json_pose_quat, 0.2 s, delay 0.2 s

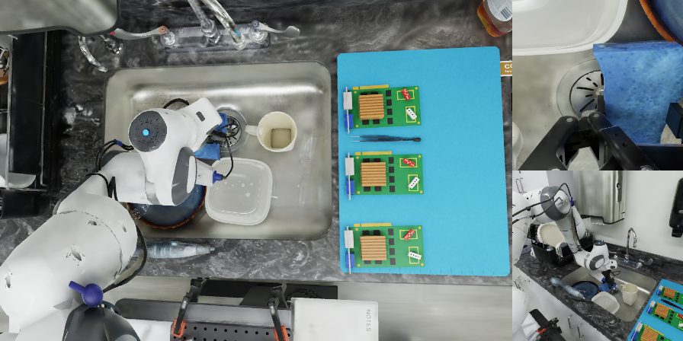R 608 70 -105, 15 -5 -99, 17 99 -3, 58. Camera 444 -185 865, 8 13 -99, 2 -99 -13
{"arm": {"position": [0.608, 0.070, -0.105], "rotation": [0.076, 0.083, 0.993, -0.020], "gripper": 0.058}}

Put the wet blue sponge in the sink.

{"arm": {"position": [0.627, 0.072, -0.123], "rotation": [0.084, 0.092, 0.992, -0.009], "gripper": 0.019}}
